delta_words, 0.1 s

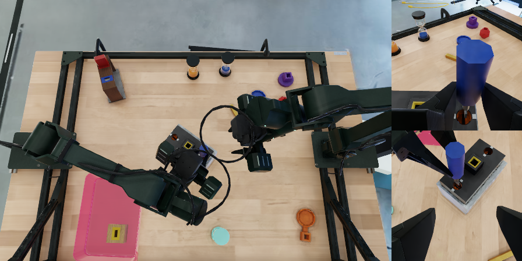R 96 687 194, -59 81 -6, -10 0 100, 54. L 13 744 171, 53 49 69, 79 0 -61, 22. Camera 932, -1 95 31, 100 1 0

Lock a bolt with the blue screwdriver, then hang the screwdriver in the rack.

R right 0 open 1 L down 1 tipaway 0 close 22
